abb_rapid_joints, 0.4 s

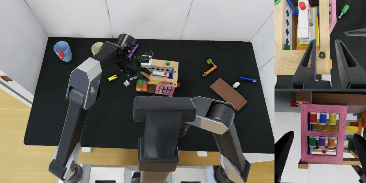R joints 59 122 -39 -43 -61 -143, 311 -75 86, 86 -11 -50, 13 99 0, 94. L joints -29 131 -121 51 -37 64, 384 5 168, -9 -71 -70, -99 13 0, 31. Camera -30 40 968, 39 1 -92, 1 -100 -1
T_ROB_R: MoveAbsJ [59.4,122.1,-39.1,-42.9,-60.9,-143.5], vmax, fine, tool0;
T_ROB_R: g_MoveTo 94.1;
T_ROB_L: MoveAbsJ [-29.0,131.4,-121.1,51.1,-36.6,63.5], vmax, fine, tool0;
T_ROB_L: g_MoveTo 31.1;

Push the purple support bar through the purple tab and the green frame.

T_ROB_R: g_MoveTo 94.6;
T_ROB_L: MoveAbsJ [-28.3,130.6,-120.9,50.0,-35.5,62.0], vmax, fine, tool0;
T_ROB_L: g_MoveTo 25.7;
